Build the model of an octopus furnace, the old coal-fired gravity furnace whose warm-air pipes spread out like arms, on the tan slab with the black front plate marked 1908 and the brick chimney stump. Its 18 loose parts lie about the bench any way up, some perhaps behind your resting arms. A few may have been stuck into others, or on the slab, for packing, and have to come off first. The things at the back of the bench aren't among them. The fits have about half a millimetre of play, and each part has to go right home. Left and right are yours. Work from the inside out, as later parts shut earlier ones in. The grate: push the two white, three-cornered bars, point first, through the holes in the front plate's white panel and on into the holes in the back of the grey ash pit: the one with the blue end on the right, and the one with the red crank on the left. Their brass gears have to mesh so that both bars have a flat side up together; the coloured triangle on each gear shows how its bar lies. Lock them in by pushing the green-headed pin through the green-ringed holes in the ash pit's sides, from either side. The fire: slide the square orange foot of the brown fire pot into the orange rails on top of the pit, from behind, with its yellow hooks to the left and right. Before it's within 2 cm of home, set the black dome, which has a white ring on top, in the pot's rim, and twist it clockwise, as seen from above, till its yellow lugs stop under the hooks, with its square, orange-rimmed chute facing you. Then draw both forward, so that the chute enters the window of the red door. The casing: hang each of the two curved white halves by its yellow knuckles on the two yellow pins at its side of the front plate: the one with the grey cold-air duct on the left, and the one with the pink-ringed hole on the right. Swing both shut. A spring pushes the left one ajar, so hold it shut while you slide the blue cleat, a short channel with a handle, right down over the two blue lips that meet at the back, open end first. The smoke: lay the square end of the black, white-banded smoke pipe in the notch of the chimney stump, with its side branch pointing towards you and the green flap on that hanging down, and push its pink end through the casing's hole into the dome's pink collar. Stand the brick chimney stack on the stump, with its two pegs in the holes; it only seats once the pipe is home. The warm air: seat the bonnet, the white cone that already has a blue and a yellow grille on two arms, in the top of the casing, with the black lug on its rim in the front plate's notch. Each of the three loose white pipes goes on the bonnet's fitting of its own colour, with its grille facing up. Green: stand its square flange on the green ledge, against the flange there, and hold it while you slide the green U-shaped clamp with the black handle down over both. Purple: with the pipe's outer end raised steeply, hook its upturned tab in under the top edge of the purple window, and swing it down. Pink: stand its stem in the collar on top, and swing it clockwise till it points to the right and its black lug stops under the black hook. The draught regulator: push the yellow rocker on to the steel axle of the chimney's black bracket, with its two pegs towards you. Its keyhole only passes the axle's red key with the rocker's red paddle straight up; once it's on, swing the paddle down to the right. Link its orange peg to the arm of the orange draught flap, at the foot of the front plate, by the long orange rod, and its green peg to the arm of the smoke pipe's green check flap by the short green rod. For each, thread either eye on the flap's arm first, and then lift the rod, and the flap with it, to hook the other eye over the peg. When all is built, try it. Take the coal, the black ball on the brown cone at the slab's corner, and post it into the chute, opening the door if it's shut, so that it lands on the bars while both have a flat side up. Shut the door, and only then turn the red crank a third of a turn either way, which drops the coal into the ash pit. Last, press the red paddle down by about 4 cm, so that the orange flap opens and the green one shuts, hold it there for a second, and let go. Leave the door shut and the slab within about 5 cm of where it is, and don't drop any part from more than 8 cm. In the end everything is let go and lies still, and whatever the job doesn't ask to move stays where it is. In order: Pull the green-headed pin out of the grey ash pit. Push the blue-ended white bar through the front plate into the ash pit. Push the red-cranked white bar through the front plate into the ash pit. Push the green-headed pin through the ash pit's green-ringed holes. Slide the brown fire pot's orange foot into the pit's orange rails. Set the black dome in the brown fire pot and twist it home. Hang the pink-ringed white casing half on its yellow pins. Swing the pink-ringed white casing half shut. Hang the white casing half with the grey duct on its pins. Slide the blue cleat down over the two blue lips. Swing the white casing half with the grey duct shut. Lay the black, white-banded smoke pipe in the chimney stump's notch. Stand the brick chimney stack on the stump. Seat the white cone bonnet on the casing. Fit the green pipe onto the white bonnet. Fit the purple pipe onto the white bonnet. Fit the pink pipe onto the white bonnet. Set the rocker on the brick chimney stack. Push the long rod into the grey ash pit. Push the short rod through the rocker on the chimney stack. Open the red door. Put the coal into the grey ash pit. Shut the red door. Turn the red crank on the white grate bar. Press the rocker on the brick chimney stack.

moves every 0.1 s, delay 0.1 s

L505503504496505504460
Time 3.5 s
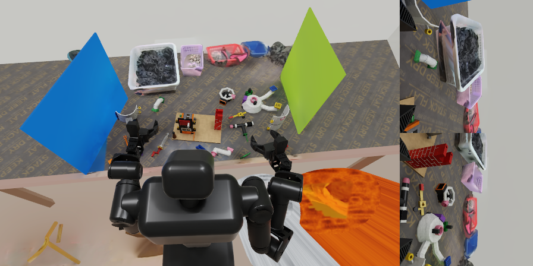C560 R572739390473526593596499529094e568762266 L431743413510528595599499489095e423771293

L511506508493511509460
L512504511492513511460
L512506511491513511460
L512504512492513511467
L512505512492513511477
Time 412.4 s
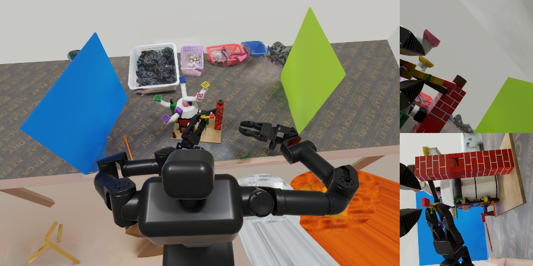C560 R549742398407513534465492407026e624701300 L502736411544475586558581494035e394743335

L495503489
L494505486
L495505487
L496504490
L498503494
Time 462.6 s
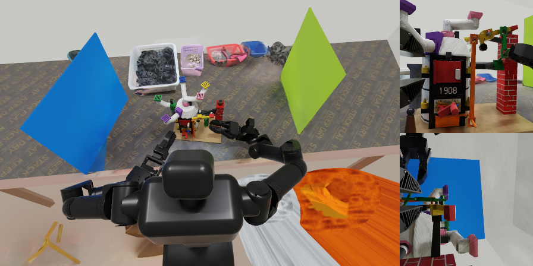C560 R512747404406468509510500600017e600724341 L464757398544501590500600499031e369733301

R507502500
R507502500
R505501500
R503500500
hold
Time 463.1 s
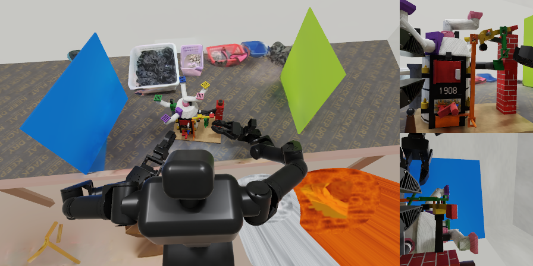C560 R514748404406468509510501600017e601725340 L464757398544501590500600499031e370734301

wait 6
L512503506
L522505510
L524506511
L513504507
L510503505
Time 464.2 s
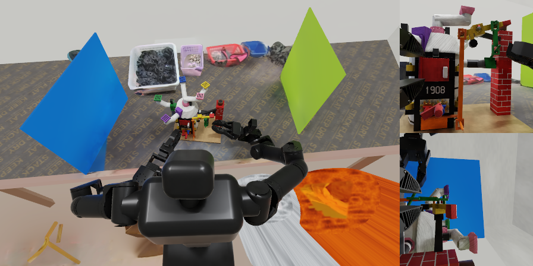C560 R515748404406468510510500600017e601725340 L471759401544500590501600499031e375741304

L510504506
L512504506
L509503505
L507502504
L506502504
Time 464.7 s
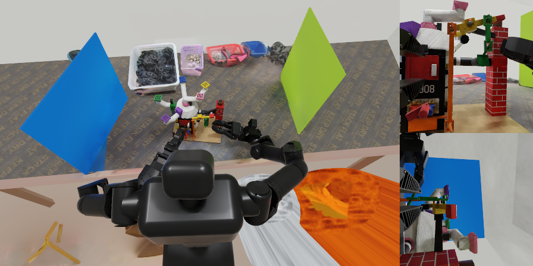C560 R515748404406468510510500600017e601725340 L477760403544500590500600499031e380746307

L506502504
L506503503
L505503503
L503502502
hold
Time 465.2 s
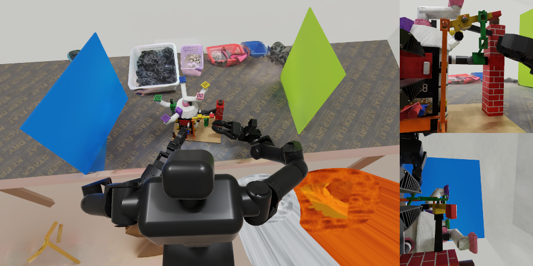C560 R515748404406468510510500600017e601725340 L480761405544500590501600499031e382748308

hold
hold
L502501506
L504501510
L504500511
L503500510
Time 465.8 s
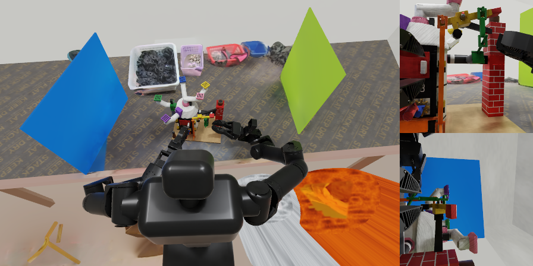C560 R515748404406468510510500600017e601725340 L481761407544501590500600499031e384749310

L502500507
L502500506
L502500507
L503499507
L502499506
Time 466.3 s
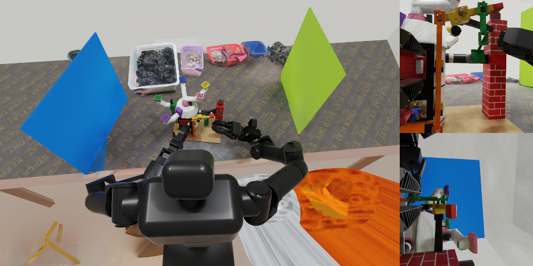C560 R515748404406468510510500600017e601725340 L482761410544501590500600499031e386750312

L501500504
L500500502
hold
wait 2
L500499500500500501495
L500499500500500501495
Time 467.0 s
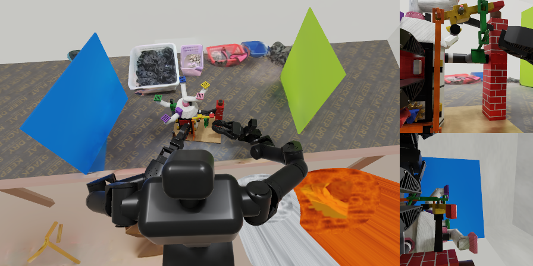C560 R515748404406468510510500600017e601725340 L483761412544501590499600499030e386750313

L500499500500500500495
L500500500500500500495
L500500500500500500495
L500500500500500500495
L500500500500500500495
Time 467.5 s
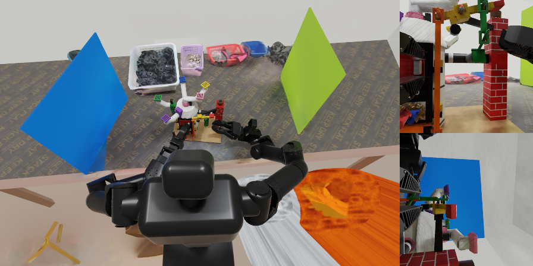C560 R515748404406468510510500600017e601725340 L483761412544501590499600499023e386750313

L500500500500500500495
L500501500499500500495
L500501500499500500495
L500501500500500500495
L500501500500500500508
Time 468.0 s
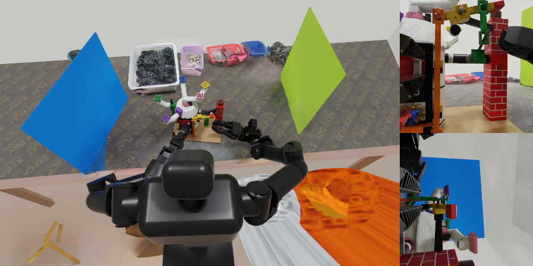C560 R515748404406468510510500600017e601725340 L483761412544501590500600499021e386750313

hold
hold
hold
L497500494500506500500
L493500488500512500500
L489500486500514501500
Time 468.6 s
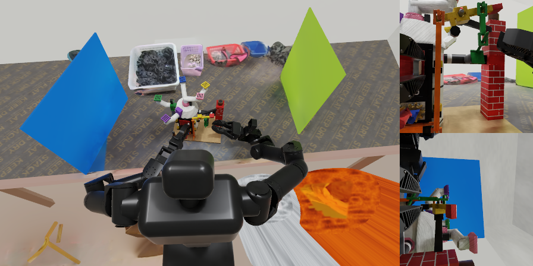C560 R515748404406468510510500600017e601725340 L482761410549501587500600499021e383747312

L486500488500513501500
L484500490500513500500
L483500493500513501500
L482500496500513501500
L480500498501513501500
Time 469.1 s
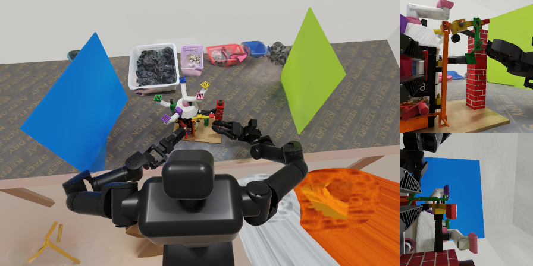C560 R515748404406468510510500600017e601725340 L477761404570501572501600498021e371732309

L480500501501512501500
L483500504501509501500
L485500505501507501500
L489500505500503501500
L490500506500503501500
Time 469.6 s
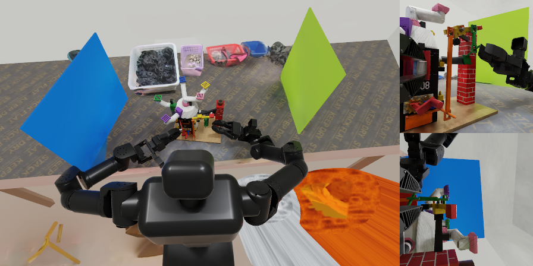C560 R515748404406468510510500600017e601725340 L470761403582500557501600498021e368726311

L491500505501504501500
L490501506501504501500
L491500506500505501500
L491500506500504501500
L494500505
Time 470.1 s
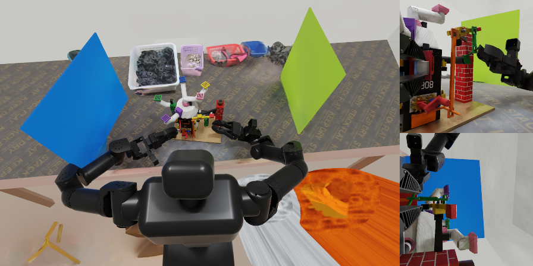C560 R515748404406468510510500600017e601725340 L467761404587501549500600498021e368725313

L497500503
L498500502
L499500502
L499500502
L498500502
L499500502
L499500502
L499500502501500500514
L499500502501500500509
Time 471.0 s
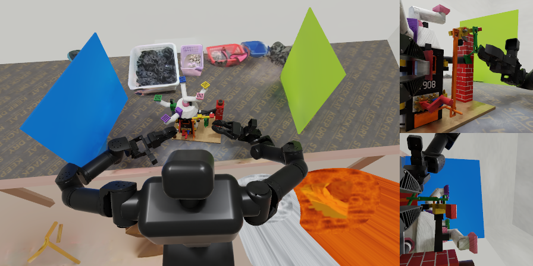C560 R515748404406468510510500600017e601725340 L466761405587501549499600498022e369725314

L501500500500500500506
hold
L501499498
hold
hold
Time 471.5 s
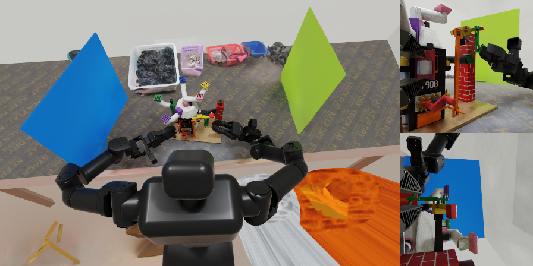C560 R515748404406468510510500600017e601725340 L466761405587501549499600499030e368725314

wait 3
L495500497
L491500494
L489501494
L492501495
L493501496
L494500496
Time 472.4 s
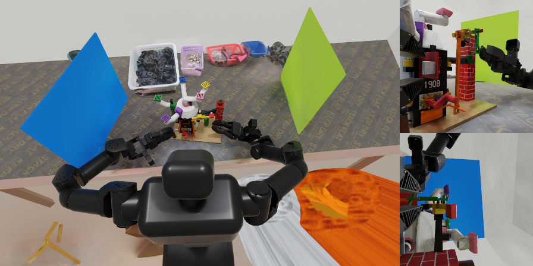C560 R515748404406468510510500600017e601725340 L462761403587501549499600499030e367723312

L494501496
L494500496
L496501497
L498501499
hold
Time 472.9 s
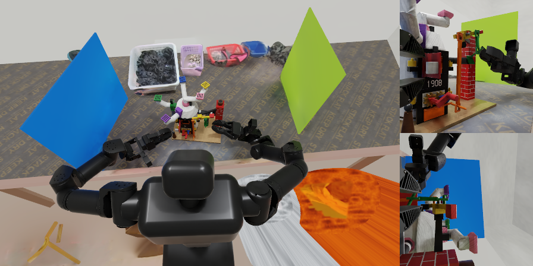C560 R515748404406468510510500600017e601725340 L459761402587501549499600499030e366721310

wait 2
L499503501494497497500
L498505501487493494500
L499507499484492493500
L500507498484492493500
L500507498484492493500
